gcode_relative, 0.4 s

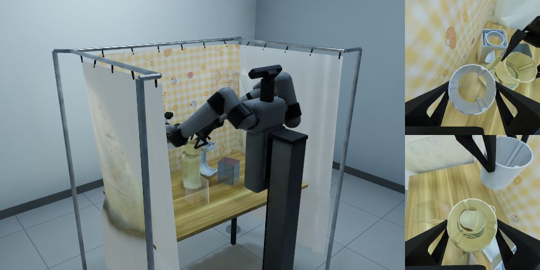R 477 17 247, 23 67 -71, 95 -33 -1, 80. L 577 112 286, 24 -66 -71, -94 -35 1, 82. Camera -989 1159 981, 73 -60 -34, -64 -77 0

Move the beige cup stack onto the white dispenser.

T1 G91 G1 X26.9 Y-91.7 Z32.5 A0.1 B0.1 C-0.1 S74.9
T2 G91 G1 X-43.6 Y-39.7 Z6.8 A-0.1 B-0.1 C-0.1 S75.0
